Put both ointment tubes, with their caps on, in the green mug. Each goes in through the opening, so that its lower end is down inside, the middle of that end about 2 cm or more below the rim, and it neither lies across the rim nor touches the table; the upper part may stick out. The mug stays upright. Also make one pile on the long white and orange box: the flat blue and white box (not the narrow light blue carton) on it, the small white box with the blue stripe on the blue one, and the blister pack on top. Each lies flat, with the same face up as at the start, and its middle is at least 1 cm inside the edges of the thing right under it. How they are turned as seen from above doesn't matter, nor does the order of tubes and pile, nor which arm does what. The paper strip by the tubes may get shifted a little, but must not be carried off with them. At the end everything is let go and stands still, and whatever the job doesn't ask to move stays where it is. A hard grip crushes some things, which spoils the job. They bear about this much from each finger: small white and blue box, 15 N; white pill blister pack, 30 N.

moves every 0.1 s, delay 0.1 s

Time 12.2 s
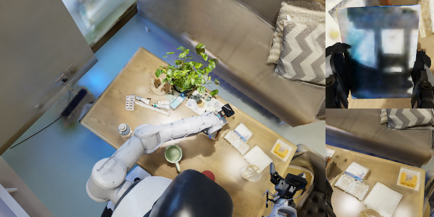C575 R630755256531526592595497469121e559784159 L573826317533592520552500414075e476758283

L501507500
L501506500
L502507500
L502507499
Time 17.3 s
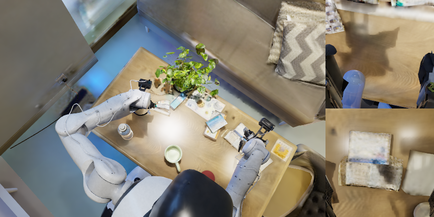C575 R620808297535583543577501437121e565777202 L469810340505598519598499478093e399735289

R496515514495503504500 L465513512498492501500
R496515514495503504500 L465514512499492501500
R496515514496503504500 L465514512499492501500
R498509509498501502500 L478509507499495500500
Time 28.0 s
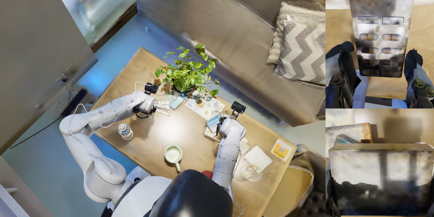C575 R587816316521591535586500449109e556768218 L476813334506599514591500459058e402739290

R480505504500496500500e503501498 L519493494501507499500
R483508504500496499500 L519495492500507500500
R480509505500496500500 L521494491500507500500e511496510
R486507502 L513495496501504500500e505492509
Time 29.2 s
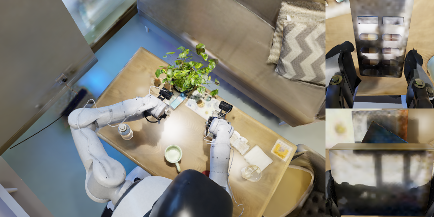C575 R576824318519591537589500455109e556769218 L490810327509599513582500443058e410737297

R496507500 L506498498
R497504500 L503498500
R497502500e505500499 Le501495503
R498501500e505500499
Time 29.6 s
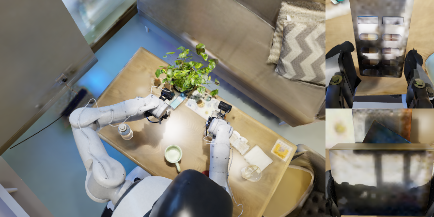C575 R575826319518591536589500455108e556769218 L492809326509599512581500441058e411737297

L500499502
hold
hold
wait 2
R499500500500500500514
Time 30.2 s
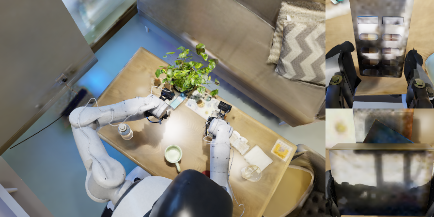C575 R575826318518591536590500456108e557769218 L492809326509599512581500441058e411736298

R499500500500500500512
R499500500500500500509
hold
hold
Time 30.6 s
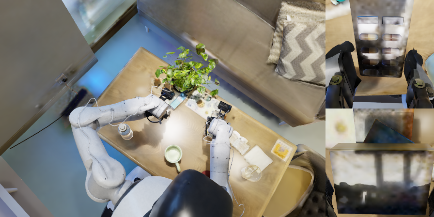C575 R575826318518591536590500456119e557769218 L492809327509599513581500441058e411736298

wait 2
R500491500 L507498499500502500500
R500482500 L515496498500503500500
R504471498 L525493496500505500500
R508465496501499499500 L530491495500505500500
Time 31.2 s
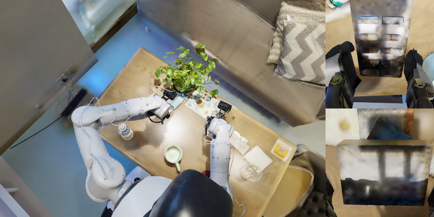C575 R574822318517592536590501456119e558769217 L496808326509599513579500439058e414737299

R513465491502499498500 L533491495500505500500e526495513
R516467487503498498500 L532492495500505500500e527492514
R518473482503498498500e521508481 L532492497501506500500
R519476479503498498500e523507479 L533492495500506500500
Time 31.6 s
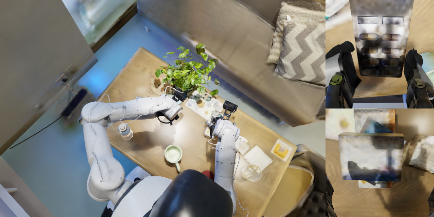C575 R578808314518591539591500458119e563770214 L508805324510599512575500434058e425736304

R521478477503498498500 L533494495500506500500
R521479477503498498500 L532495495500505500500
R528479475503498496500 L532496495500505500500e530489508
R526479476504497496500 L533497495500506500500e530486508
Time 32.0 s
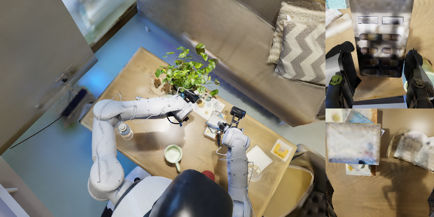C575 R586800305517589543592501460119e579769204 L521803322511599511570500429058e436736306

R523481475504497497500 L532497498501506500500
R523483474503498498500e529491469 L533498496501506500500
R524483474503498498500e529488468 L533500495500505500500
R526482475503498497500 L533501494500505500500e532491500
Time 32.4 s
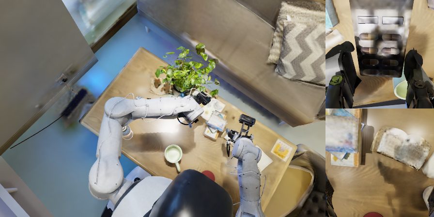C575 R594793295518586548593501464119e590766192 L534802321512599511564500423058e449733308

R525483475504498498500 L532502495500505500500e532489499
R524485473504498499500e521486463 L532501497501506500500
R525487472503498498500e523482461 L532503496500506500500
R527487472503498497500 L532505495500505500500
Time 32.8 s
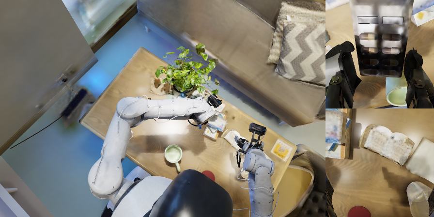C575 R603787285517583553594501467119e598762179 L547803319513599510558501419058e461731307

R525488473504498498500 L532506495500505500500
R525489472504498498500 L532507495500505500500e534494488
R525491471503498498500e511477457 L531509495500505500500e535494486
R525492471503498498500e511472457 L530510497501505501500
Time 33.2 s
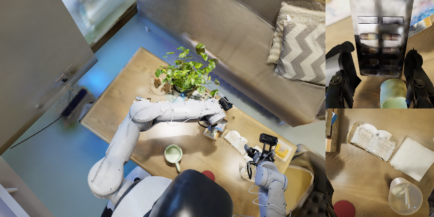C575 R613781274516579559596502471119e603756163 L562806317515598509551500414058e476730301

R525493472502498498500 L525513497500504501500
R521495476502498498500 L520514497500503500500
R517497481502499498500 L514514498
R510499488 L507510497499501501500
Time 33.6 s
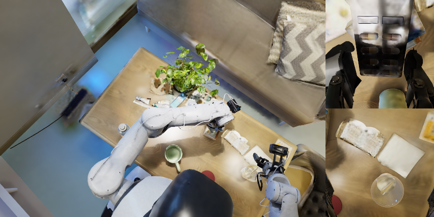C575 R621779266517577562597500474119e605748151 L570810316515598509548501412058e485730296

R507499490 L503510498
R507498491501499500500 L501511499
R508498491 L501512498
R507499492501499499500 L500510498
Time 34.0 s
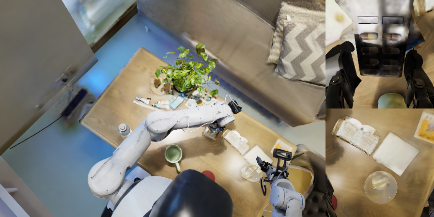C575 R624778262516576563597500475119e605744145 L572813316515599508547501412058e489732293

R506499493 L500508498
R506500494 L500507498500501500500
R505499495 L501507498
R505499495 L500507498
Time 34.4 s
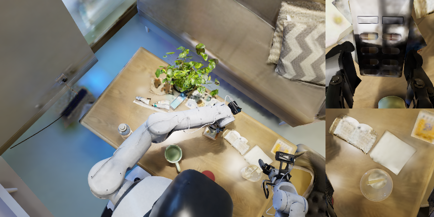C575 R626778259516575564597500476119e605742142 L572816316515599509547501412058e490733291

R505499495501499500500 L500507498
R504500496 L500505498
R503500497 L500503498
L500502498
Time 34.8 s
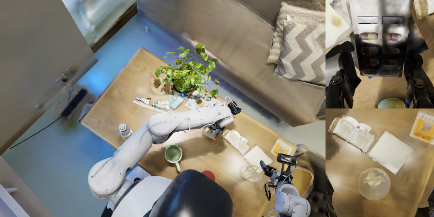C575 R627778258515575565597501476119e605740140 L572817316515599509547501412058e490734290

L500502498
L500502498
L499502498
L499501499
hold
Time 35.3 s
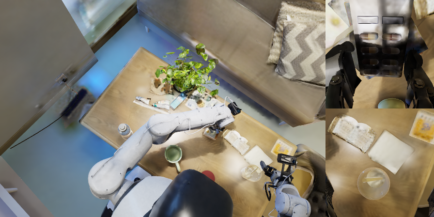C575 R627778258515575565597500476119e605740140 L572818316515599508547501412058e490734290

hold
hold
L500500500500500500521
L500500500500500500521
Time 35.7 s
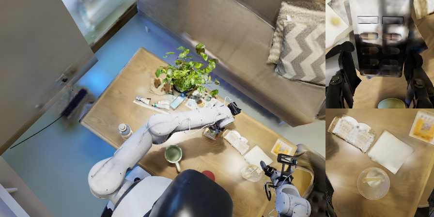C575 R627778258515575565597500476119e605740140 L572818316515599508547501412060e490734290

L500500500500500500516
hold
hold
hold
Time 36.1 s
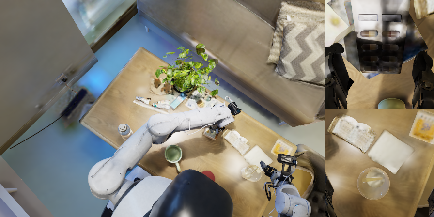C575 R627778258515575565597500476119e605740140 L572818316515599508547501412078e490734291

hold
L500492500
L500483500
L492475501500502499500
L485472500501503498500
L475478500501503497500
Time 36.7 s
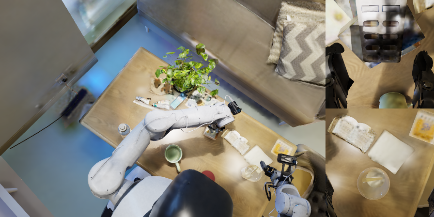C575 R627778258515575565597500476119e605740140 L570812316515599508545501411078e485732295

L471484497501505496500
L466491499501505496500
L466495498501505497500
L465497499501504497500
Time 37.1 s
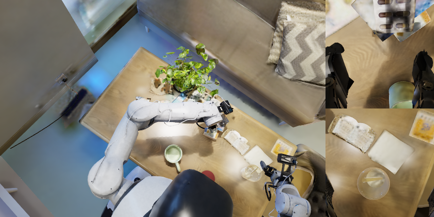C575 R627778258515575565597500476119e605740140 L558806315520598509540500408078e468730305

L466498500501505496500
L465500503501505496500
L465501504501505497500
L465502505501505497500
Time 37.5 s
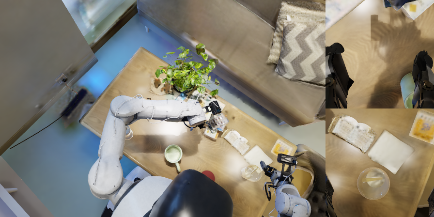C575 R627778258515575565597500476119e605740140 L544806316526596509534500406078e451730309

L466503506501505497500
L466505509501504497500
L466505510500504497500
L466506511500505497500
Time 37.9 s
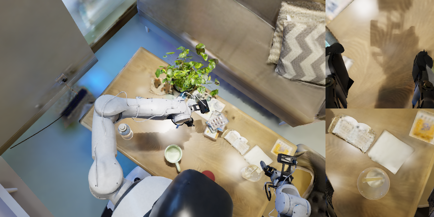C575 R627778258515575565597500476119e605740140 L531807320531595509527500404078e435728309

L467506512501505496500
L467508514501504496500
L467509514500504497500
L468509516500504498500e473500489
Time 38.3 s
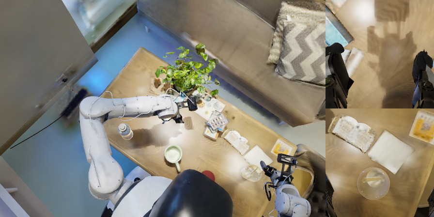C575 R627778258515575565597500476119e605740140 L518809325537593507520500402078e421726306

L470509517501504497500e475501489
L471510520501503496500
L471511521500503497500
L472512522500503498500
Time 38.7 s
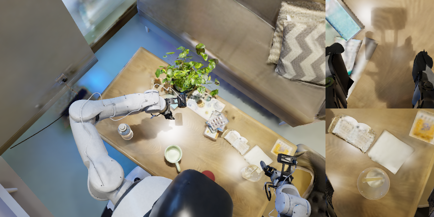C575 R627778258515575565597500476119e605740140 L507813331542591505513500401078e412726302

L473513523501503498500
L474513524501503497500
L474514524500503497500
L483509516
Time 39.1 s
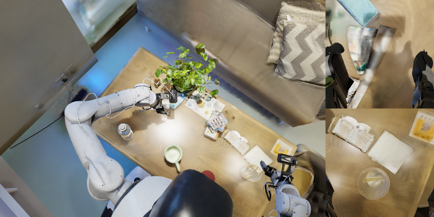C575 R627778258515575565597500476119e605740140 L496818341547588503506500400078e409725300

L486509514500501500500
L488509513500502498500
L485510515500501499500
L490507509
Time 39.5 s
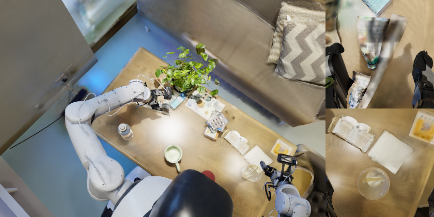C575 R627778258515575565597500476119e605740140 L491821346548587502504500400078e409726300

L495507507500501499500
L496508505
L494509505
L496507504
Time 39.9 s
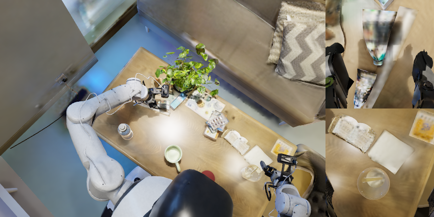C575 R627778258515575565597500476119e605740140 L489824348549587502503500400078e409727300

L497505503500501499500
L497505503
L497505503
L497505503
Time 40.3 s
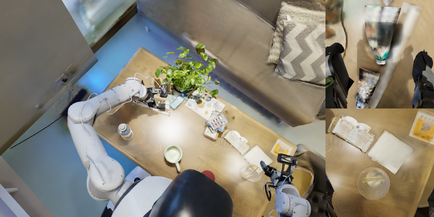C575 R627778258515575565597500476119e605740140 L487826350550587501502500400078e410728300

L498504502
L499503501
hold
hold
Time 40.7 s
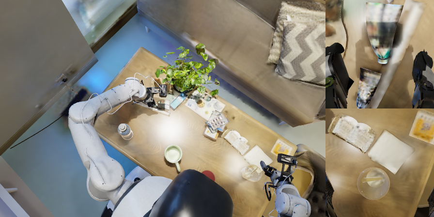C575 R627778258515575565597500476119e605740140 L487827350550587501503500400078e411729300

hold
L499512499500500500495
L499522499500500500495
L498519498500499500493
L499515499500499500493
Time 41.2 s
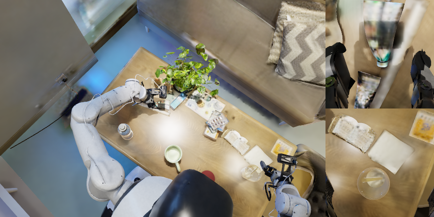C575 R627778258515575565597500476119e605740140 L487832350550586501502500400074e413731301

L499515500500499500493
L499516499500499501494
L499513500
L500510500
